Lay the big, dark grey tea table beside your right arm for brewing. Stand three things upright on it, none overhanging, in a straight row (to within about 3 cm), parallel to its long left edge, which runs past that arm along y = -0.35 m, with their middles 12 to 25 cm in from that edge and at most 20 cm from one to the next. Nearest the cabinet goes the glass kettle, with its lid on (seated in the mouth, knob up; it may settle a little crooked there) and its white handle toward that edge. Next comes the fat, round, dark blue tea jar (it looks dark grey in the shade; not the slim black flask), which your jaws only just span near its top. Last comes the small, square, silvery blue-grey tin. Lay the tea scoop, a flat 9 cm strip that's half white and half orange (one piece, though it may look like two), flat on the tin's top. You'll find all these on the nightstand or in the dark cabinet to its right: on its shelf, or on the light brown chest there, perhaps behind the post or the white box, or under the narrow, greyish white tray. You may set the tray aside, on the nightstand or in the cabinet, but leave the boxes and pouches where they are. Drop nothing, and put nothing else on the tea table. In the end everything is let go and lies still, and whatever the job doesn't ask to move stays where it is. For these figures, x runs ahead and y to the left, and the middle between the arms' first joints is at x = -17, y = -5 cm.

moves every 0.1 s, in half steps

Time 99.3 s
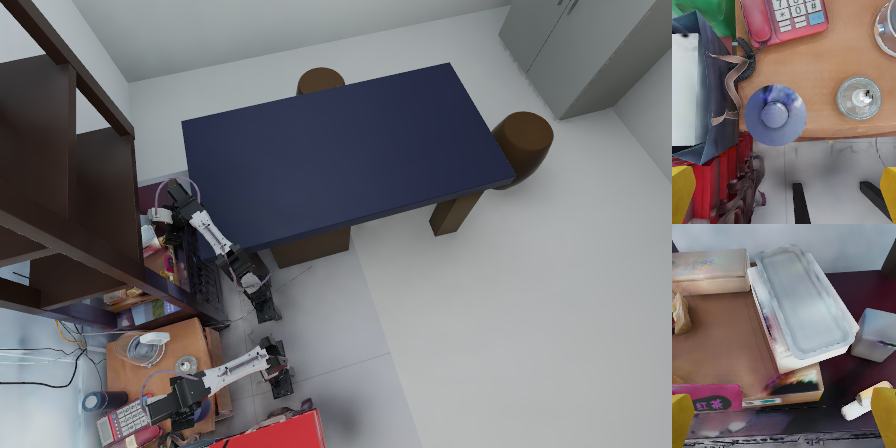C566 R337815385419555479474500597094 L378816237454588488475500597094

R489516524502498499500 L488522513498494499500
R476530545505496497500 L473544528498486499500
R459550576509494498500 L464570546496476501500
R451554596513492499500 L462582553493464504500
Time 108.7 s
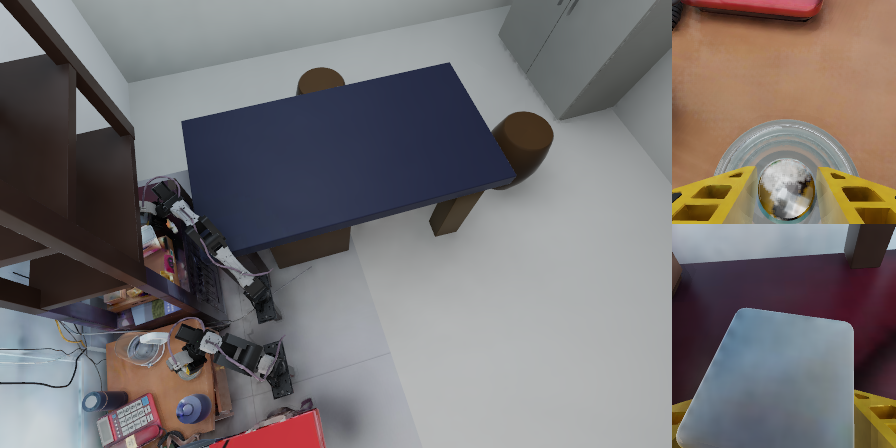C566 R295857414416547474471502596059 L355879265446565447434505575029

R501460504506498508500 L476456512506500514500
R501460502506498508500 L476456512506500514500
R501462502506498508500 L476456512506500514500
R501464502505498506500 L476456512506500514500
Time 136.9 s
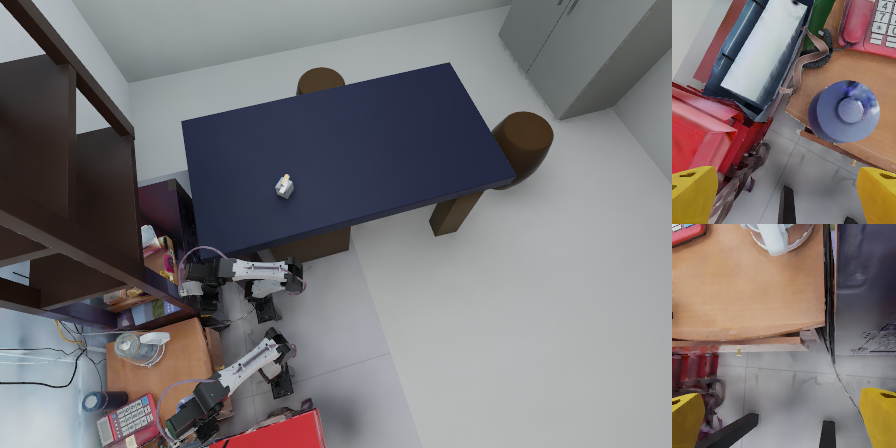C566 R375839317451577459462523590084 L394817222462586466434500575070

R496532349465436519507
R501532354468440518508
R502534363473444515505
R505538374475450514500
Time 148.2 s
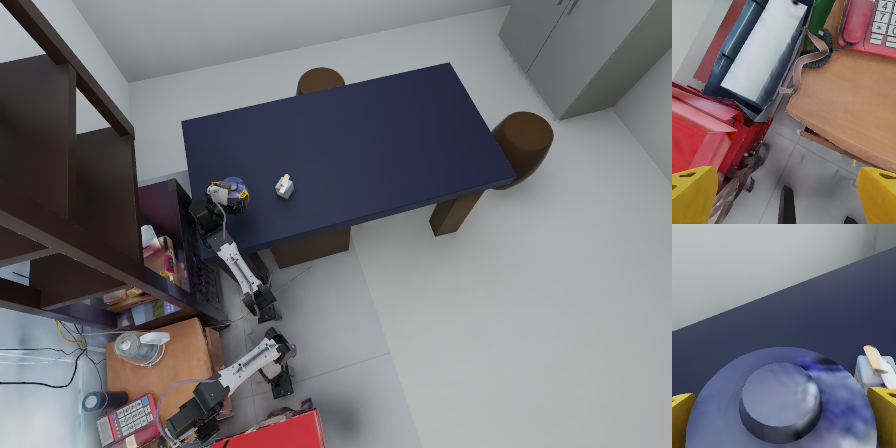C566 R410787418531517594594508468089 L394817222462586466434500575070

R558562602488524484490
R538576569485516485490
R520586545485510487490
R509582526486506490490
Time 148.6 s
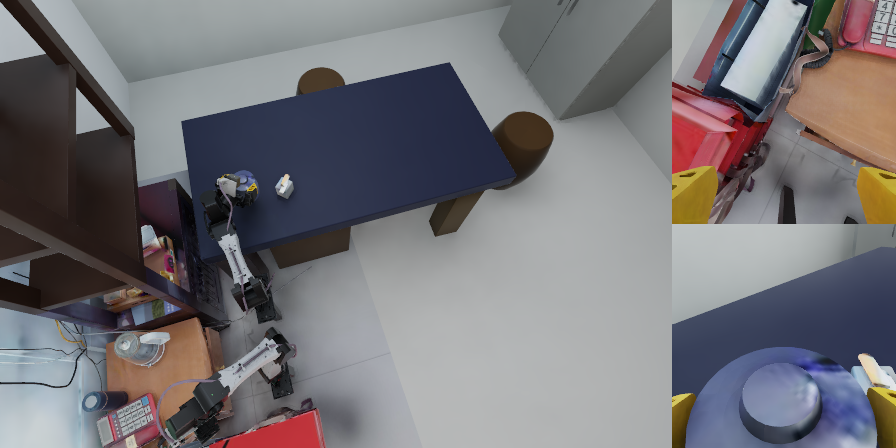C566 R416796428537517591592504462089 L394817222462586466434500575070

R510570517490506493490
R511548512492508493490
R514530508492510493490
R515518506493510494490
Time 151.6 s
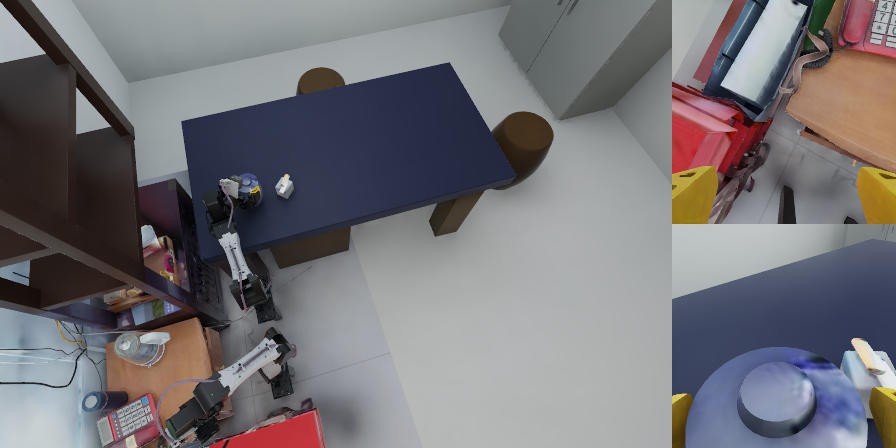C566 R417802429541521589591498458093 L394817222462586466434500575070

R489460480
R486456477507500504500
R484462475507498506500
R475470464503492505500
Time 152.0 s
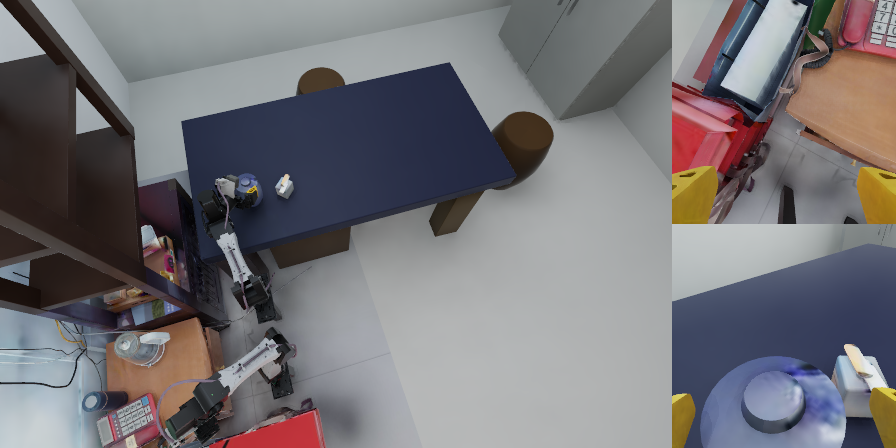C566 R416797425542522588591495458093 L394817222462586466434500575070

R470472454501488504500
R458476436496482505500
R451482423494476507500
R439494403490466507500
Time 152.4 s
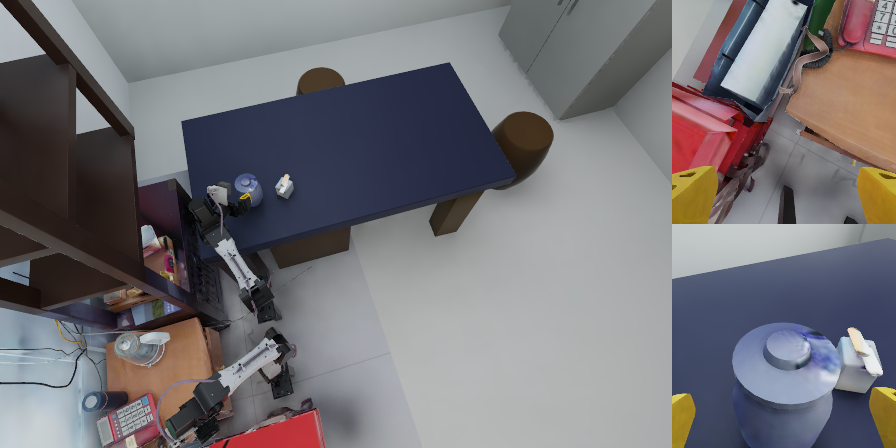C566 R409796414532529590595488470093 L394817222462586466434500575070

R430504388487456509500
R423516378485448510500
R422526373482442513500
R425534376479440515500
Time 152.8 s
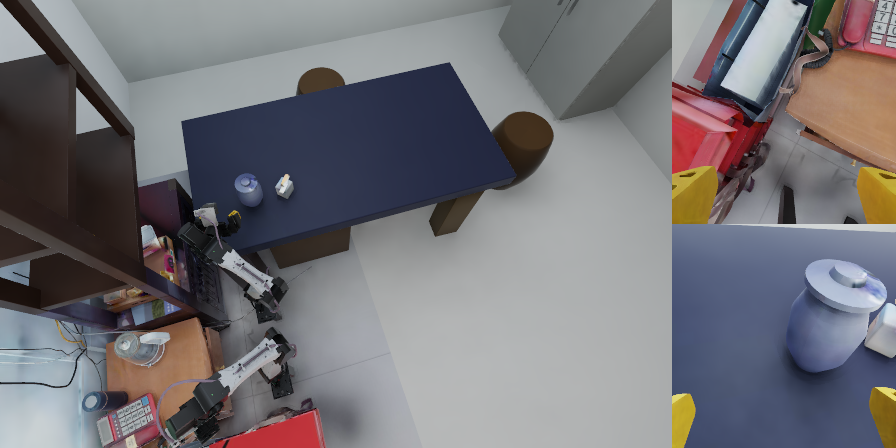C566 R397801393503542591598481505093 L394817222462586466434500575070

R429536379477440516500
R430540382474440517500
R431546380470440516500
R434548375467440513500
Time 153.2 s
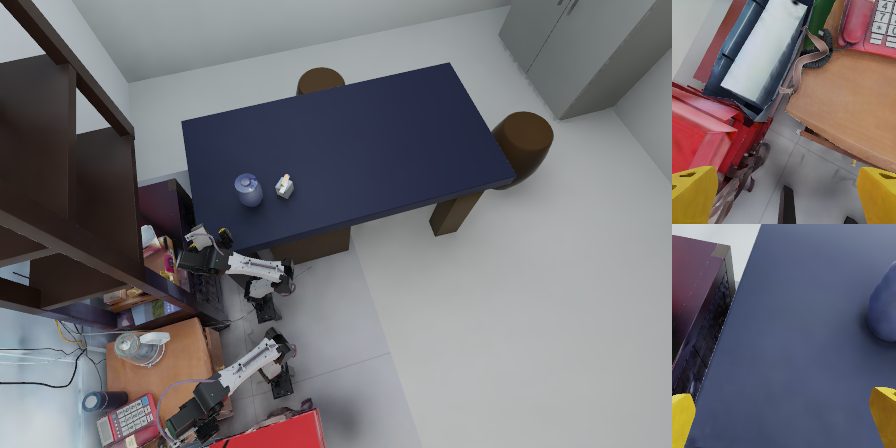C566 R386808372470553579588482545093 L394817222462586466434500575070

R440550370465442513500
R446552362464442510500
R453558353463444504500
R459564347469446499500
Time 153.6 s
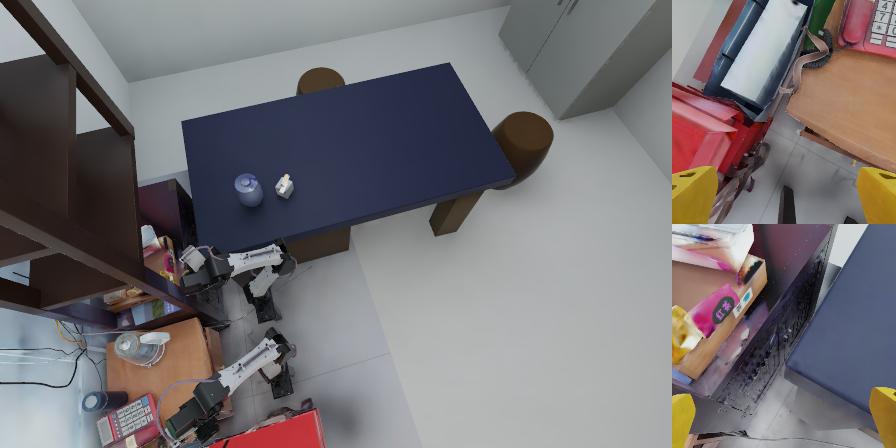C566 R377813349442562553564495577093 L394817222462586466434500575070

R462570343473448494500
R464570344479450494500
R466566342483452493500
R465566346492452491500
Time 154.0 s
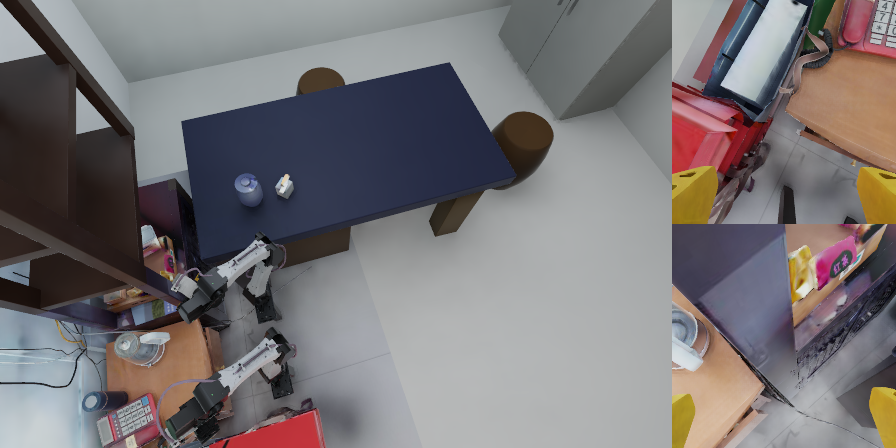C566 R369821323429566526538505592093 L394817222462586466434500575070

R462568350498452493500
R450570365507450492500
R441570379515448492500
R428570404521444493500
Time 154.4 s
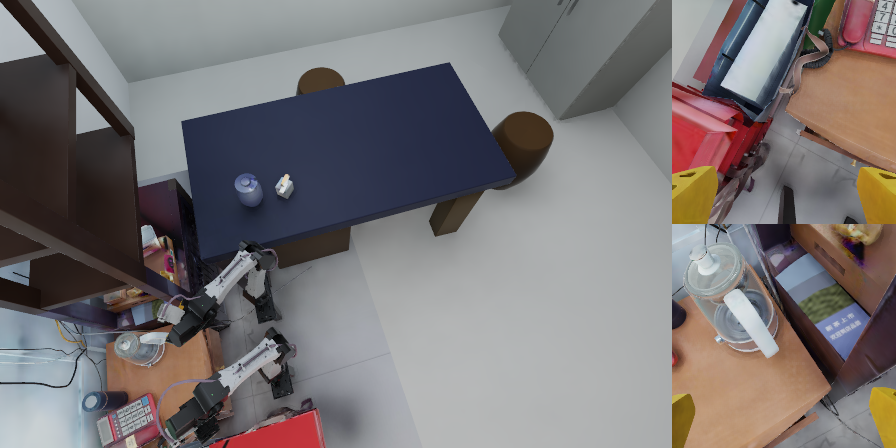C566 R357828299423564506516509598093 L394817222462586466434500575070

R417574426527442493500
R410578453529440494500
R409584461529436494500
R419590479525436493500
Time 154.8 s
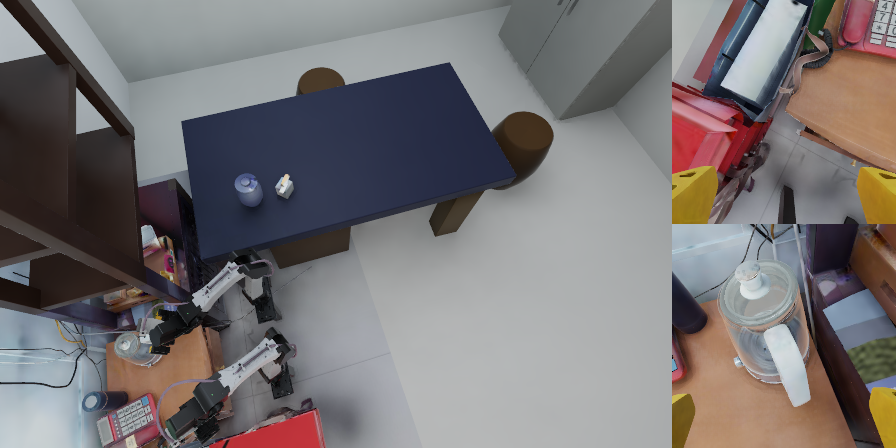C566 R337835292420560494494502600093 L394817222462586466434500575070

R429594486517438492500
R446592484509446490500
R459590476503454488500
R468578466501464490500
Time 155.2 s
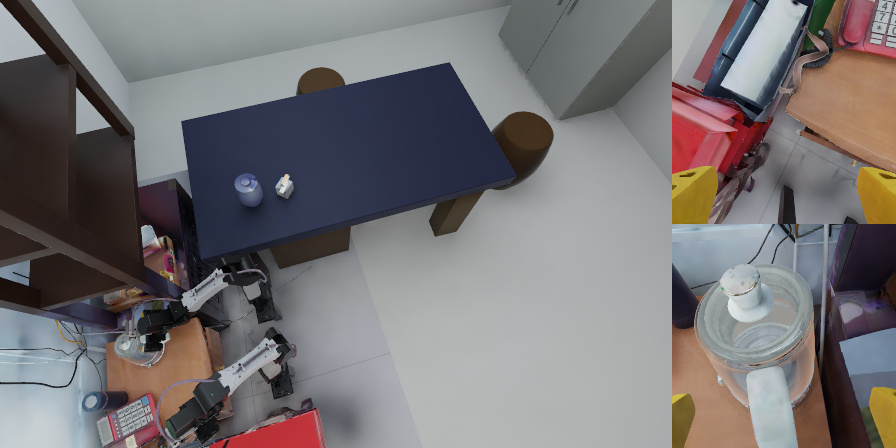C566 R324845293423561482476498597093 L394817222462586466434500575070

R473566463501476490500
R490548470500482492500
R498524479497488495500
R501500484494490500500
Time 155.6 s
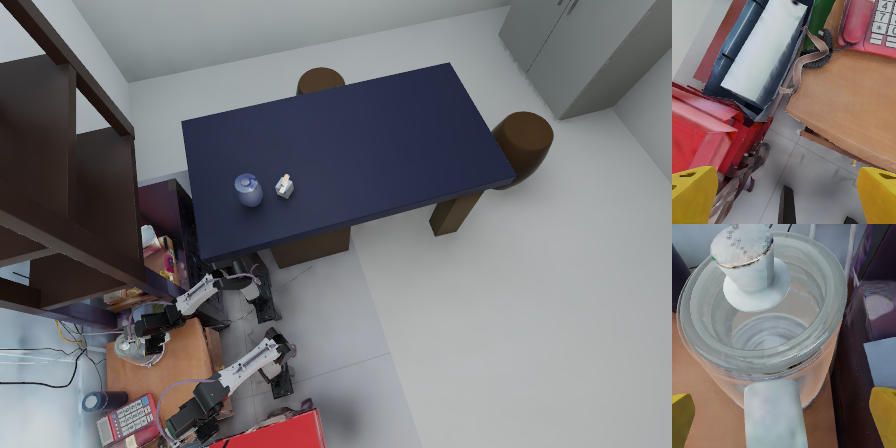C566 R322853291427565479470497595093 L394817222462586466434500575070

R500498485494492500500
R500498485496494501500
R502498486496494501500
R501500488496494501500
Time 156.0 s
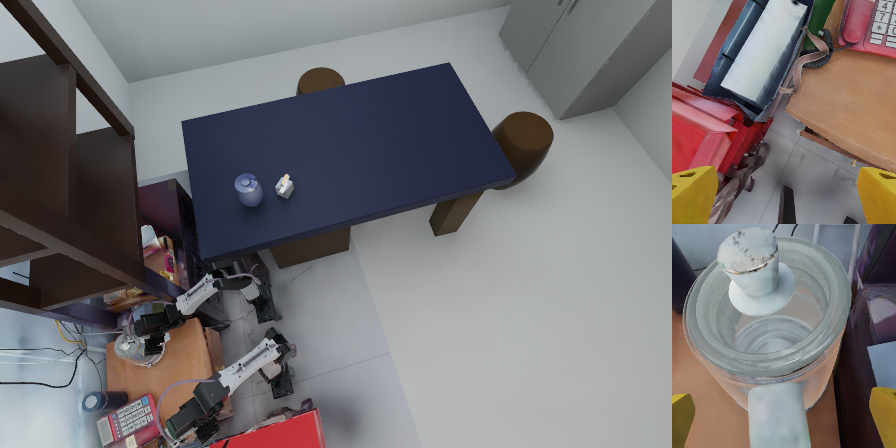C566 R321852290427564477469498595093 L394817222462586466434500575070

R503502490
R504504495
R505506497
R504506499
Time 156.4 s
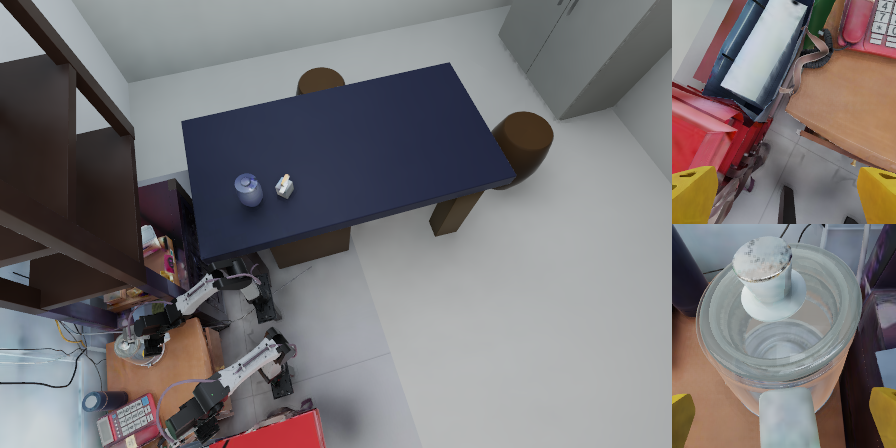C566 R321852289427563475467499594093 L394817222462586466434500575070

R504506501
R501506502
R501506502
R503506503
R502506501
R502506501
R501504502
R501504502
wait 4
R492500498
R483500493
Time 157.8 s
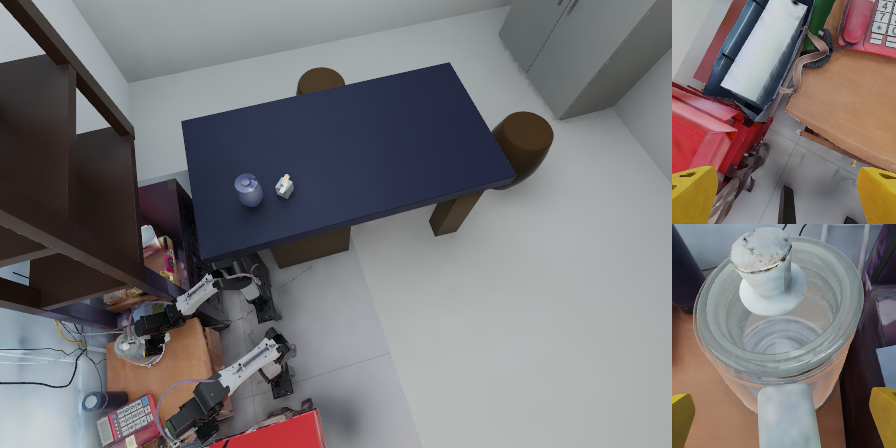C566 R321853289427564475467499594093 L394817222462586466434500575070

R478500489
R473490486
R467476484498500506500
R467468486498500508500
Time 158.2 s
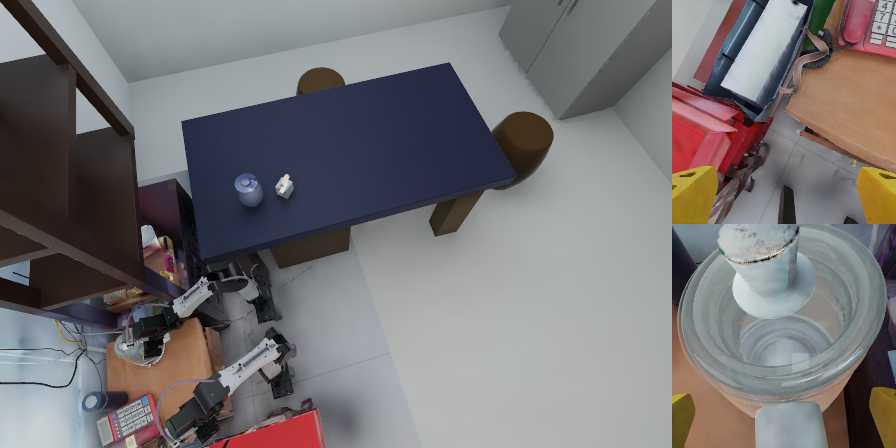C566 R319856288429566476467499594093 L394817222462586466434500575070

R468472487498500506500
R470476489496500505500
R474476490
R475478493
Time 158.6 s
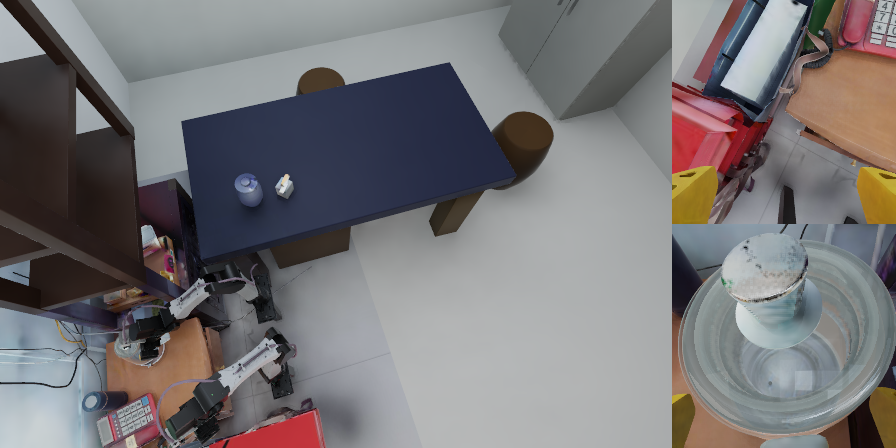C566 R317856286429566476467499594093 L394817222462586466434500575070

R475476493
R477476493
R480476496
R482476497
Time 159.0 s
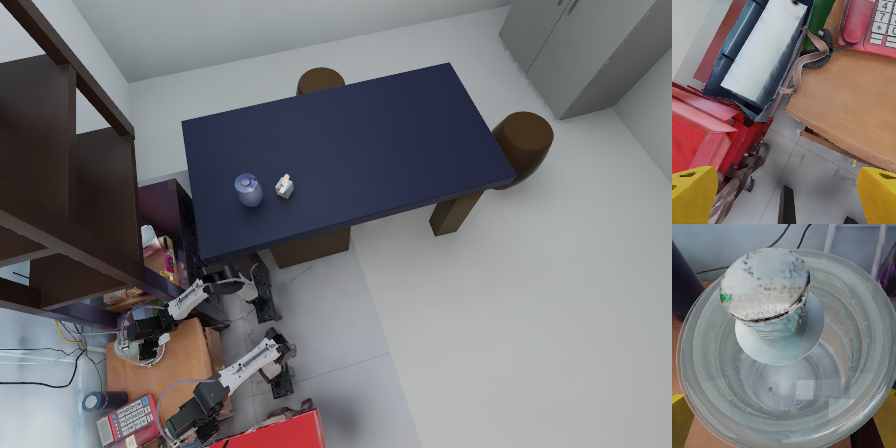C566 R316856286428566476467499594093 L394817222462586466434500575070

R482476497
R485476496
R485476496
R490482497
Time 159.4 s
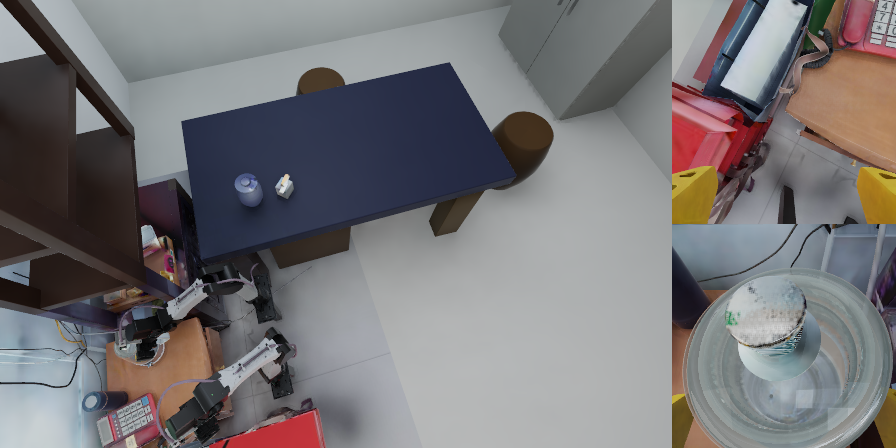C566 R314854286427564475467499595093 L394817222462586466434500575070

R494490498
R496494499
R496494499
R498496499
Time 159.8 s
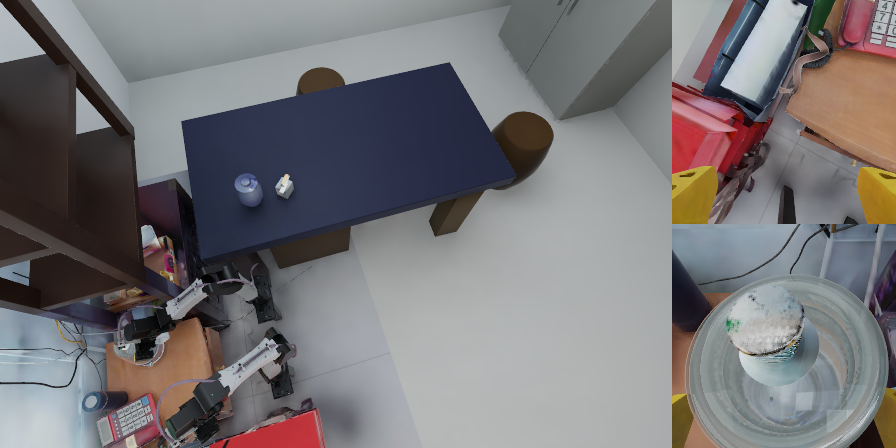C566 R314853286427564475467499595093 L394817222462586466434500575070

hold
hold
hold
R500498500502500501473
R500498500502500501473
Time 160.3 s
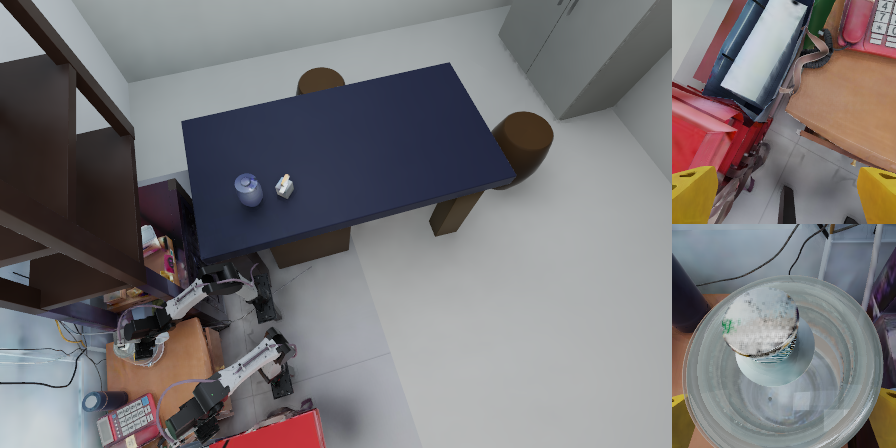C566 R313853286427564476468499595088 L394817222462586466434500575070

R501498496500500500479
R501498498500500500479
R501498498500500500479
R501484498
R500468500
R500454500
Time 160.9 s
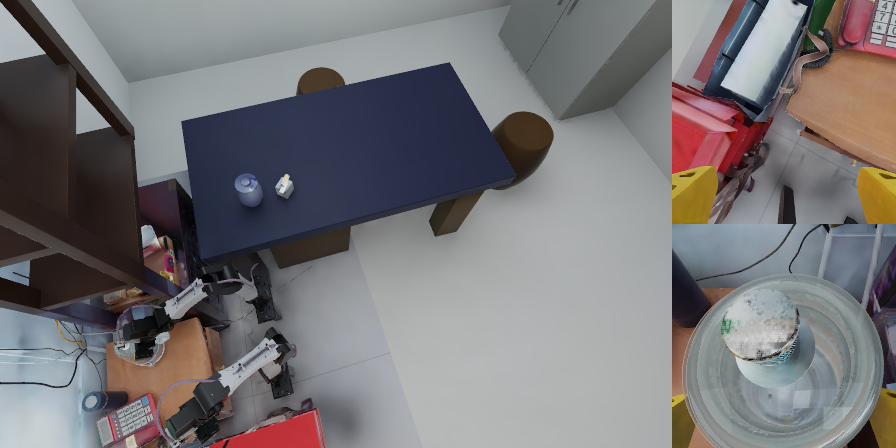C566 R314853286430567476467499594088 L394817222462586466434500575070

R496440499498500506490
R492440498497500512490
R487442496494502515490
R485442496493502517490
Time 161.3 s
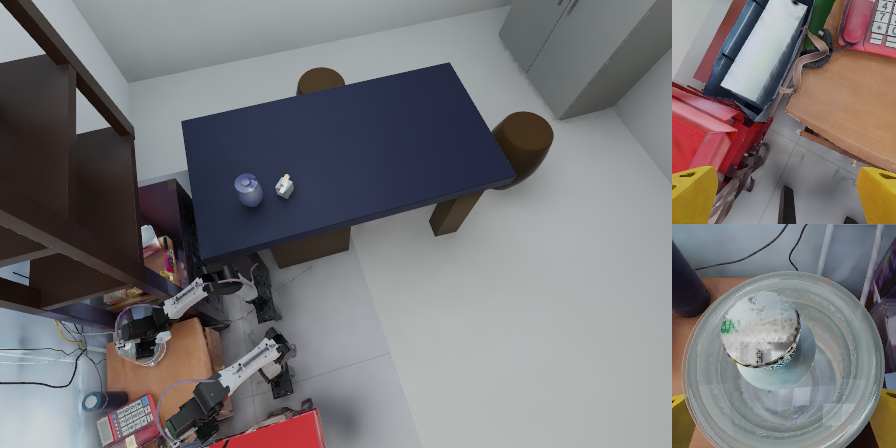C566 R315853286432570477467499594088 L394817222462586466434500575070

R485442496493502517490
R485442496493502517490
R485442496493502517490
R485442496494502515490
R487444496494502515490
R487446496494502515490
R488452497494502513490
R492460500497500512490
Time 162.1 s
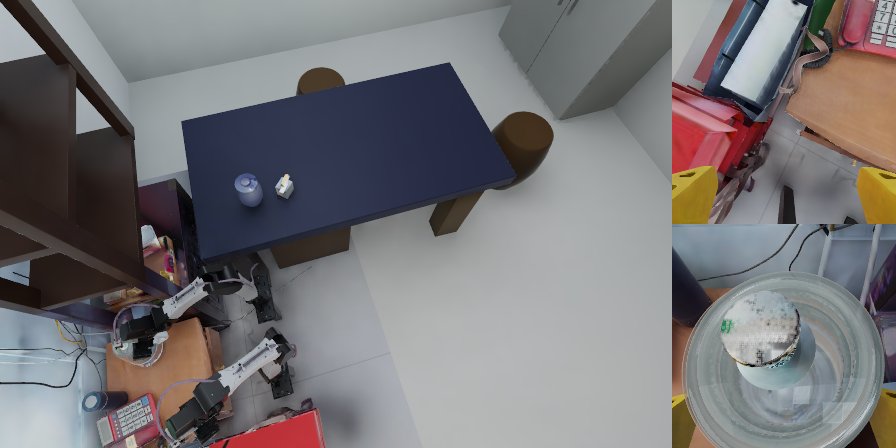C566 R314850286430568476467499594088 L394817222462586466434500575070

R496468501497500510490
R500476500498500508490
R502480501
R502484501
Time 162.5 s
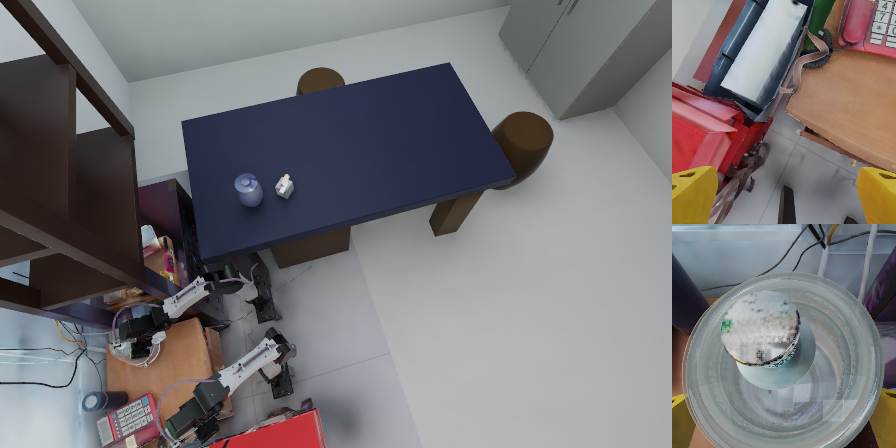C566 R313847286428565476468499595088 L394817222462586466434500575070

R502492501
hold
R502504501
R502506501
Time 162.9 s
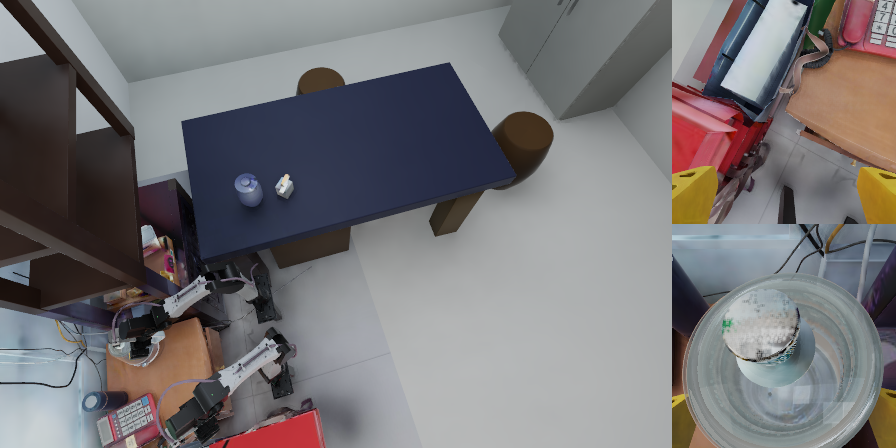C566 R313845286427564476467499595088 L394817222462586466434500575070

R502506501
R502506499
R502506501
R502506501
R502506501
R502506501
R502506501
R516498496501498498490
R529492494501496498490
R549480489501492498490
R562474487501488498490
R575472486501486496490
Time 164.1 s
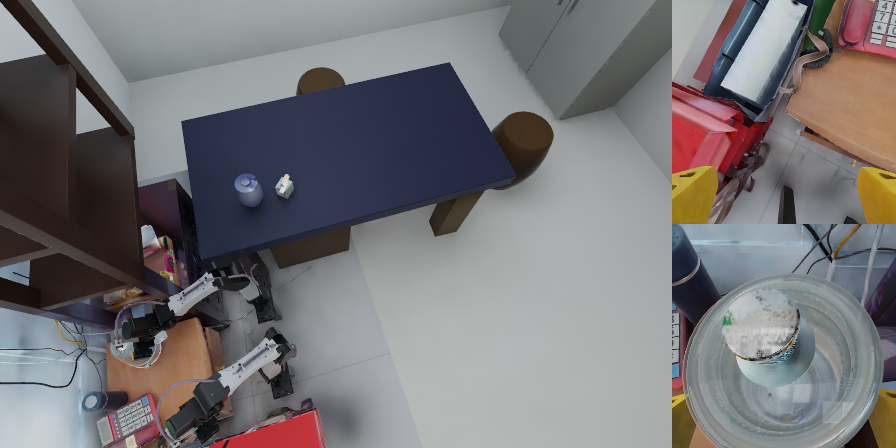C566 R320839284427563472464499593088 L394817222462586466434500575070

R583478487502484494490
R596482486502480492490
R604482486502478492490
R611478491502474492490
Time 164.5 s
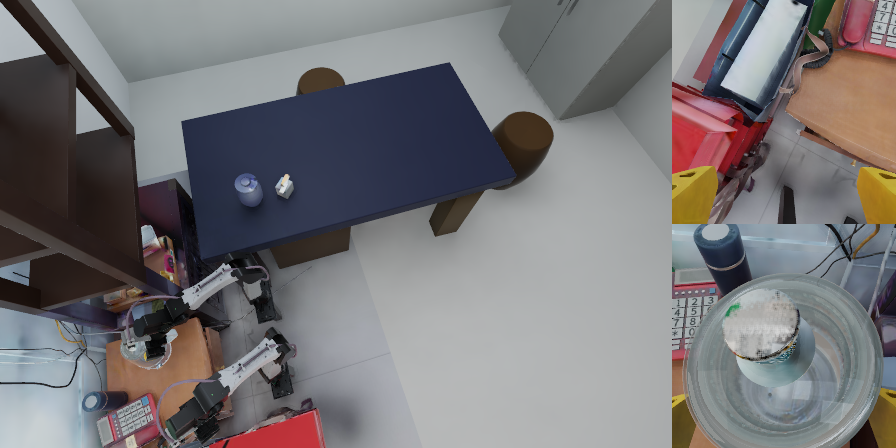C566 R335830283430563466455499589088 L394817222462586466434500575070

R614474495502472492490
R615472506504470493490
R613474514504470493490
R605474524504470493490
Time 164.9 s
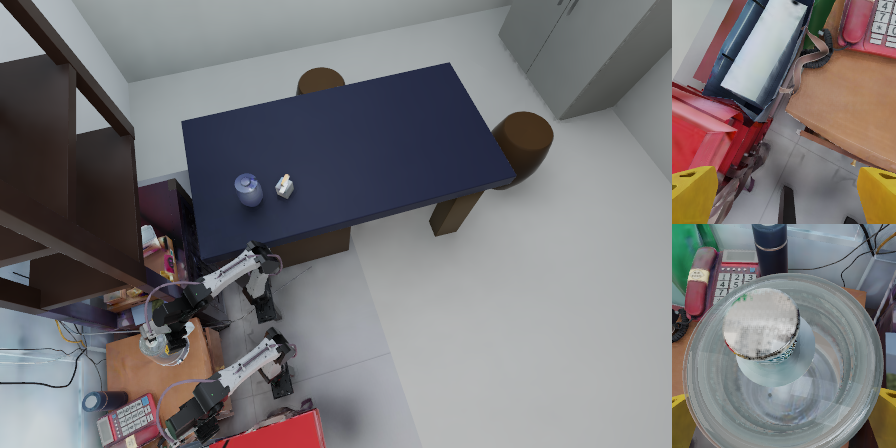C566 R355820287436563456443499582088 L394817222462586466434500575070

R600470529504470495490
R591462539502472494490
R585452545501474496490
R572444554497484497490
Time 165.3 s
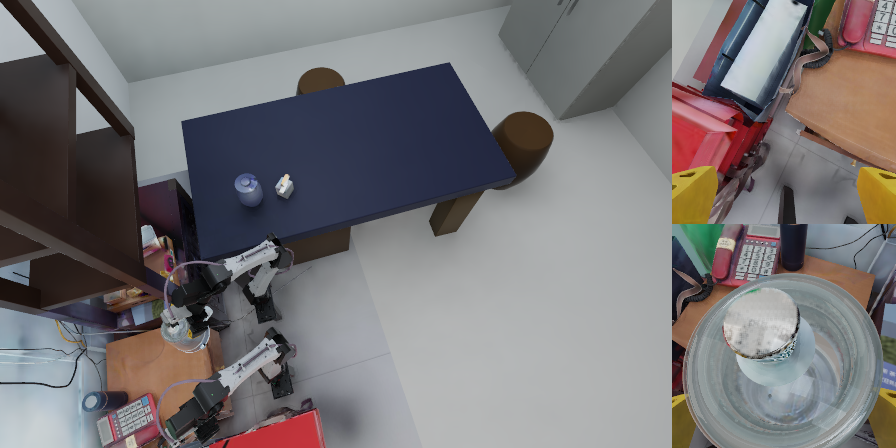C566 R373813298442565452435498576088 L394817222462586466434500575070

R564444560496492499490
R549454568498510493490
R538464571500522485490
R517478565501532482490
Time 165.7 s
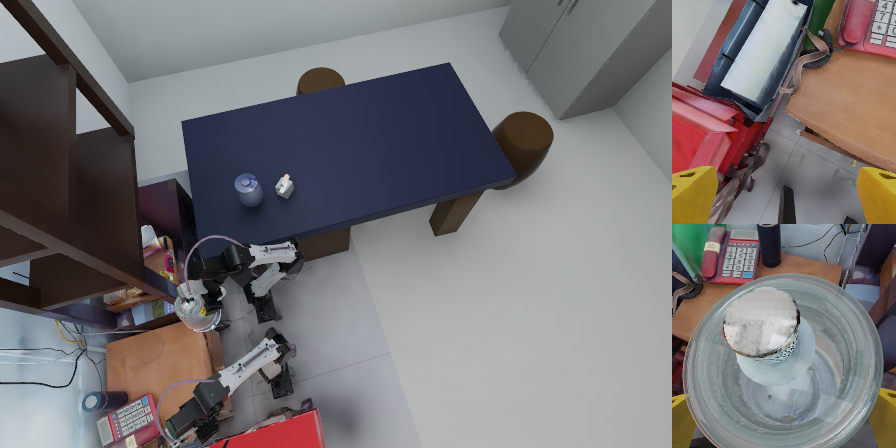C566 R385803315434563459445497584088 L394817222462586466434500575070

R497486555502538480490
R480492548502540480490
R468494551500544479490
R454496558500550479490
